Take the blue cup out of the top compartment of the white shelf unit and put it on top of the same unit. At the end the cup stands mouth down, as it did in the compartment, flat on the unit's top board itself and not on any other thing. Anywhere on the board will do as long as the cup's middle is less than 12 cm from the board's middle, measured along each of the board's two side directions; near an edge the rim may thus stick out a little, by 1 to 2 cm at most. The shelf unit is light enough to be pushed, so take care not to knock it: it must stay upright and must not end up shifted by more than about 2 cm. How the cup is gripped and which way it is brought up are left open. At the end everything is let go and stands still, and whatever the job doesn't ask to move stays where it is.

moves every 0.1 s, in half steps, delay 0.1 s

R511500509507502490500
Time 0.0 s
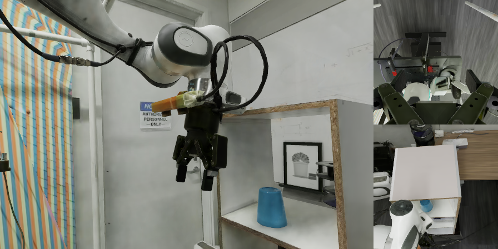C497 R501530350479597486556500417088e408437314

R523500517511502481500
R538498530520504467500
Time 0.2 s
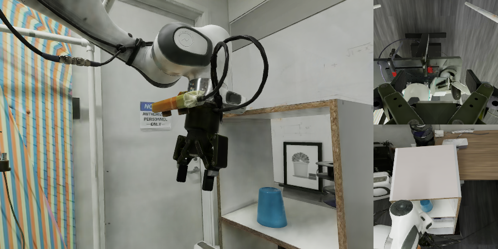C497 R502530350481597487556500417088e407437314

R544496539525506459500
R547492545529508456500
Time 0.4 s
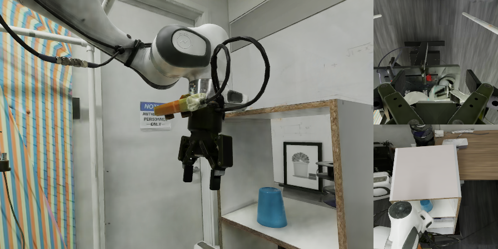C497 R507530353489599490556498417088e406437313

R547492549531508454500
R549494551531510454500
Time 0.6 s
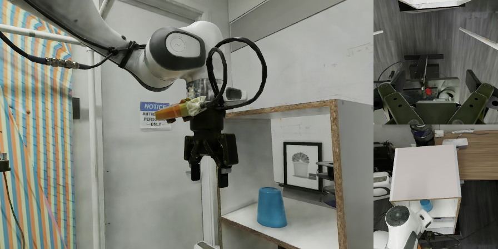C497 R512530356500600497555497417088e404437312

R549496551531510456500
R549498553531508456500
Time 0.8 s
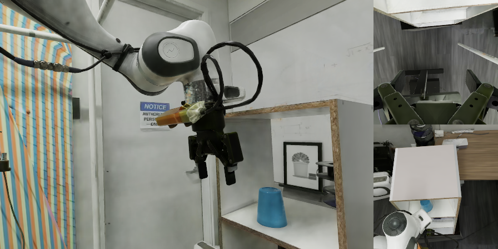C497 R517530360512599504553497415088e402437310

R549498553531508456500
R549500555531508456500
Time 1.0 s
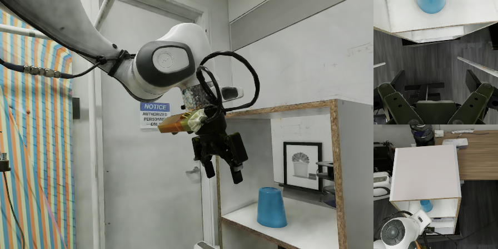C497 R522530363524597510552496414088e401437310

R549502555531508456500
R549506553531506456500
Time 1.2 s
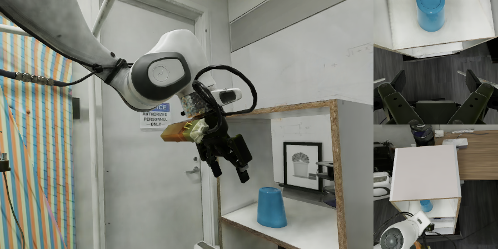C497 R527530367536592517550496413088e401437310

R549510551529506460500
R538512538522506471500
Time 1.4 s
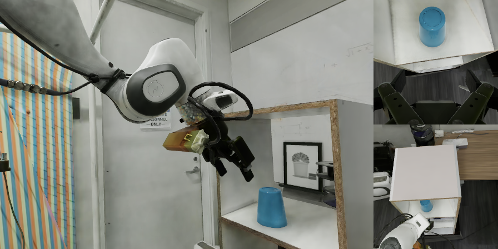C497 R531530370547585523548497413088e402437310

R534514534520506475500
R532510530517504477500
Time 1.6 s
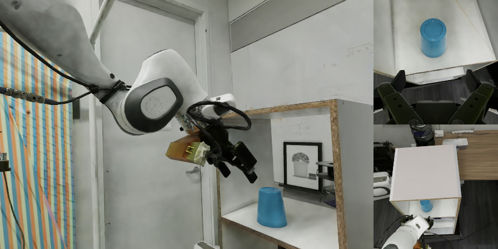C497 R534531373554580526547497412088e404437312

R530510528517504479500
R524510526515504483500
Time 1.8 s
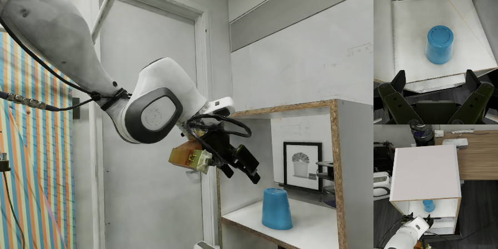C497 R537532375559576529547498412088e407437314

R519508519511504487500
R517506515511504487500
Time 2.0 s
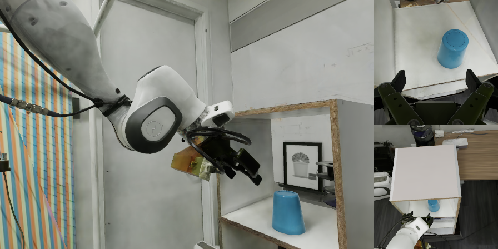C497 R538533376562572531546499411088e410438315

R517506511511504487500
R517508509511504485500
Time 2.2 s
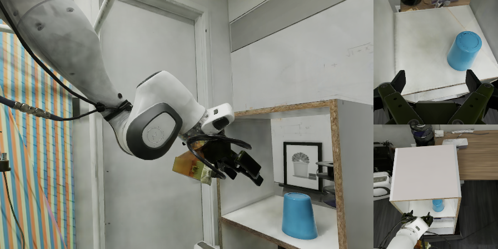C497 R539533377565569532546499411088e412438316

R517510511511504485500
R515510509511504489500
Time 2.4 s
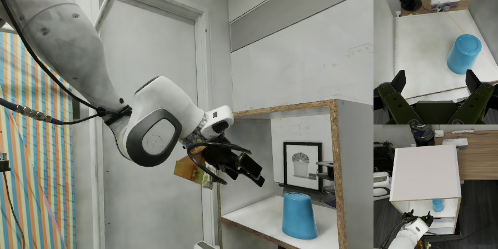C497 R541534378567566533545499411088e414438318

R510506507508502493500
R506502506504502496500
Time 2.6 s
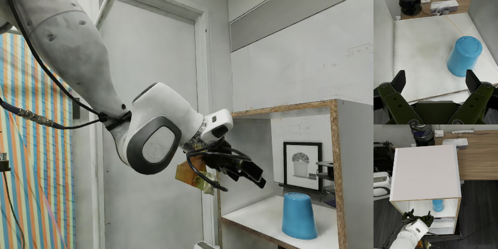C497 R542535378569564534544500410088e416439319

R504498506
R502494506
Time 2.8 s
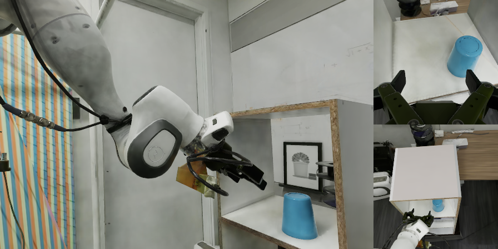C497 R542535378570563534544500410088e417439319

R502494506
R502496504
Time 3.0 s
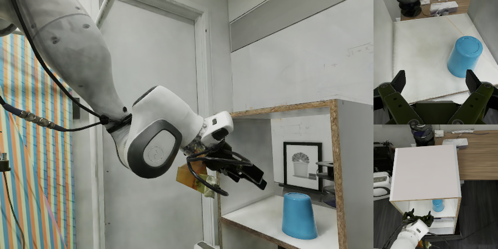C497 R542535378570563534544500410088e417439320

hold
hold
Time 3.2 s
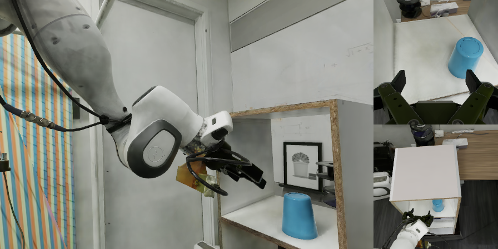C497 R542535379570562535544501410088e417439320

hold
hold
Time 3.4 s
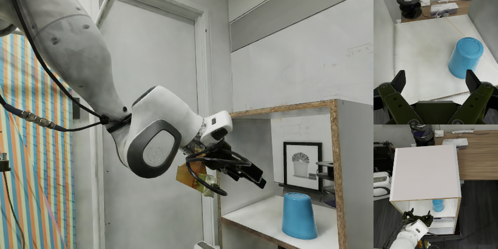C497 R542535379570562535544501410088e417439320

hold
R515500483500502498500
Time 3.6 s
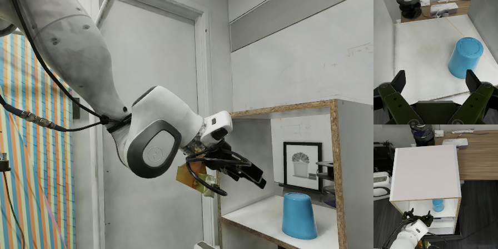C497 R542535379570562535544501410088e417439320

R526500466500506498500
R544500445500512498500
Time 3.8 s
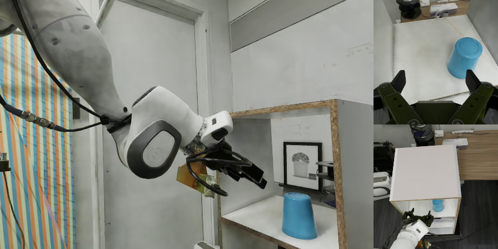C497 R543535378571562534543501410088e418439320

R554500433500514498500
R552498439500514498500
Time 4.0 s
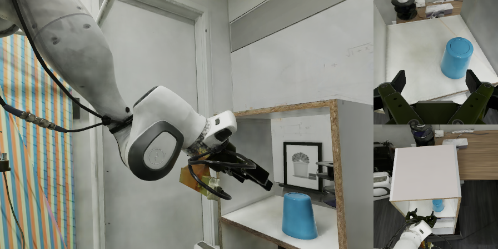C497 R545535374572561532540501408088e419439319

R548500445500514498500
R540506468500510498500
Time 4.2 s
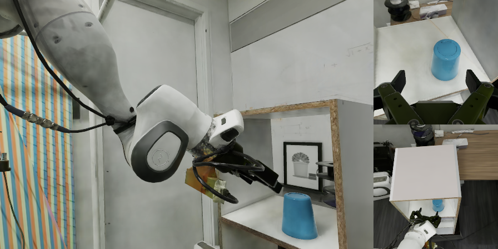C497 R549535369574561529537500407088e420439320

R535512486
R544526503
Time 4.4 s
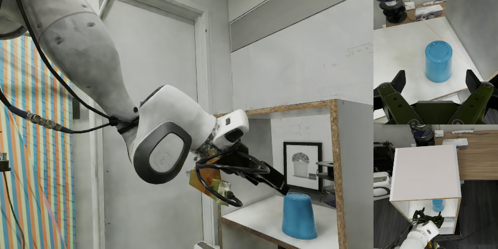C497 R551535367575561528534501406088e422440320

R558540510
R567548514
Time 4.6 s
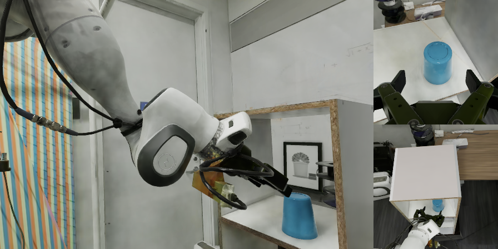C497 R553537367575561527534500406088e424441322

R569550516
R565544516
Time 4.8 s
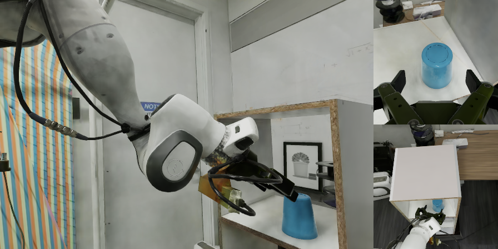C497 R557540368575561526534499406088e429442324

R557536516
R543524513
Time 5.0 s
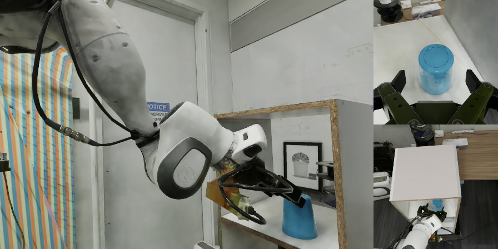C497 R561544369575561526533499406088e434444327

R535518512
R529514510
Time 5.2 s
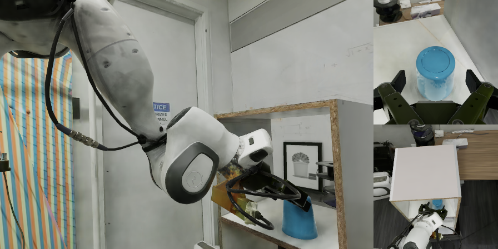C497 R564546370575561526533499406088e437446329

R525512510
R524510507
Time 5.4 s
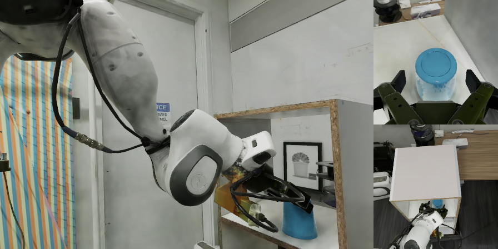C497 R565547371575561526533498406088e439447330

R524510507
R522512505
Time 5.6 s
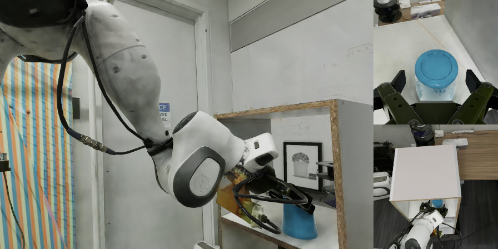C497 R567548371575561526533498406088e440448330

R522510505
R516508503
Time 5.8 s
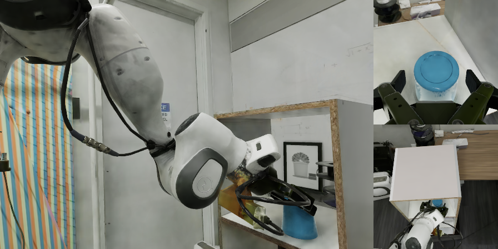C497 R568549371575561526533498406088e441449331

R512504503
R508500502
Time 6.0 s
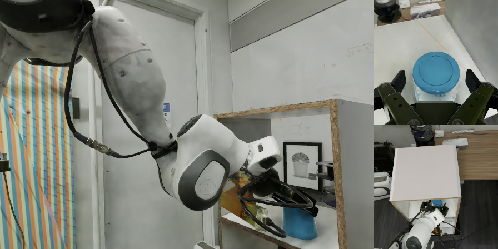C497 R568549372575561525533498406088e442449331

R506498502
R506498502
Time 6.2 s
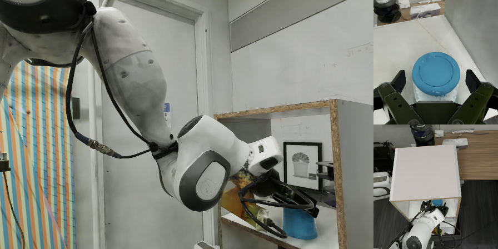C497 R569550372575561526533499406088e443450331

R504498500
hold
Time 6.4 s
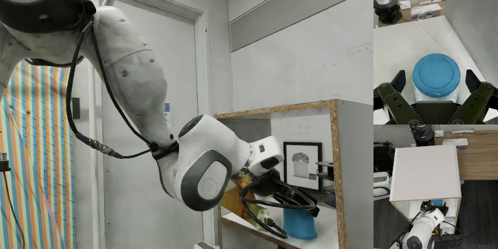C497 R569549372575560526533500406088e443450331

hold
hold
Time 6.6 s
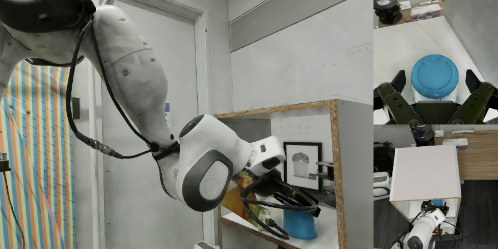C497 R569549372575560527533500406088e443450330

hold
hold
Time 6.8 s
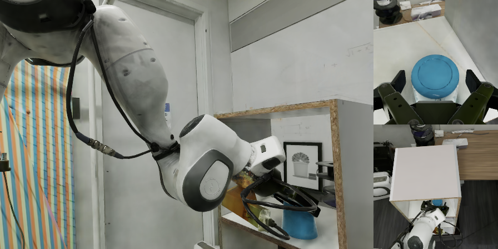C497 R569549372575560527533500406088e443450330

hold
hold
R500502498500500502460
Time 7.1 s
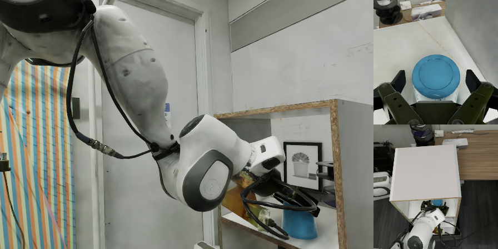C497 R569549372575560527533500406088e443450330

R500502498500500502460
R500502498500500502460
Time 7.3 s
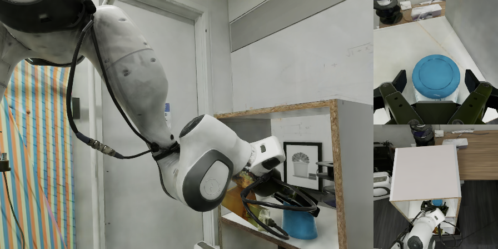C497 R569549372575560527533500406081e443450330

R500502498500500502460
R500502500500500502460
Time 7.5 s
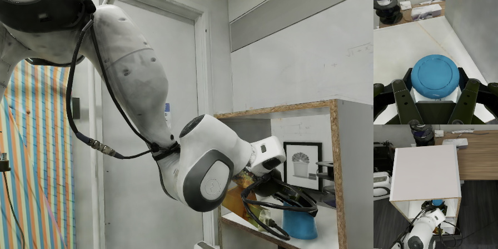C497 R569549372575560527533500406065e443450330

R500502500500500502460
R486480497500500502460
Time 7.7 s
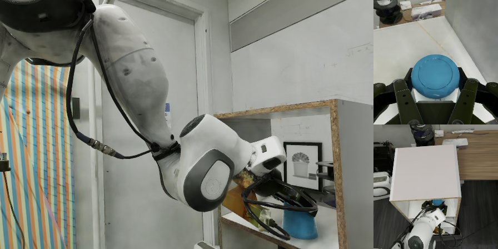C497 R570549372575560527534501406064e443450330

R474460492500498500460
R441438482
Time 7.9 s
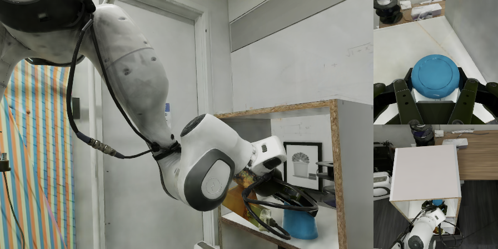C497 R570549372575561527534501406064e443449330

R410422470
R388424463500496502490
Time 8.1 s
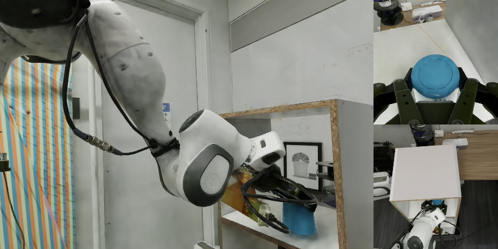C497 R568545372575560528534501406064e440448328

R378430458
R376436456
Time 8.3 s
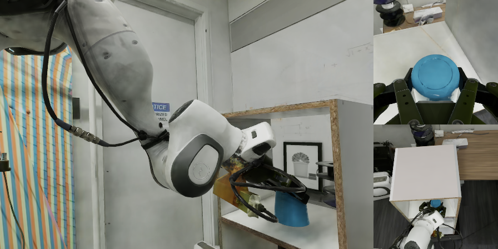C497 R563540370575560528534501406064e434444325

R404456464
R396446463496496502490
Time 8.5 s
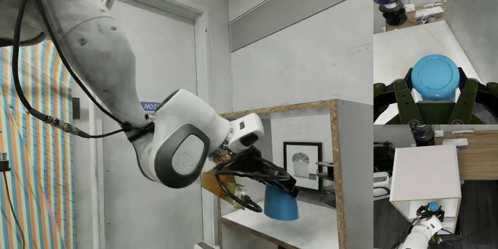C497 R556536368575560529535502406064e426441322

R386434459496496500490
R378410456498494500490
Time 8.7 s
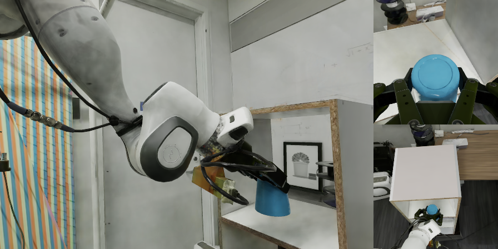C497 R551533366574561529535502406064e419439318

R373390454
R384372459
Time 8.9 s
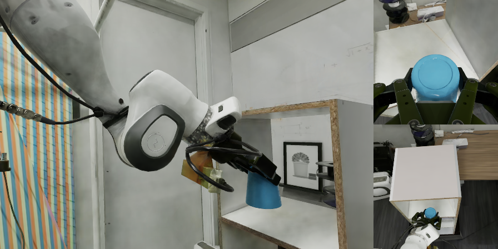C497 R545527364574561529536501407064e410438314

R398362466
R423354477
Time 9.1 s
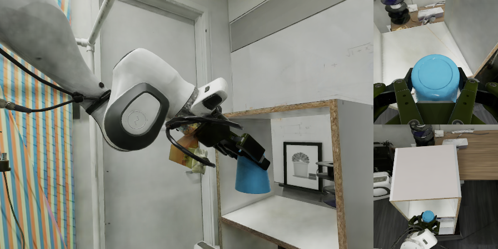C497 R539517361574561529536501407064e397438308

R445354487
R462354496
